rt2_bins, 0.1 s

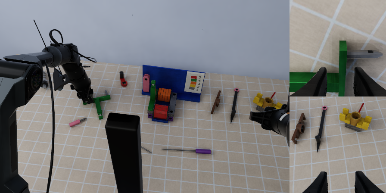R 286 -315 212, 72 -7 -69, -9 -100 1, 30. L 434 248 32, 9 -15 -98, 91 42 2, 26. Camera -191 -49 766, 67 10 -74, 15 -99 0

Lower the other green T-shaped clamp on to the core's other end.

0 128 128 128 128 128 128 178 128 128 125 128 128 128 186
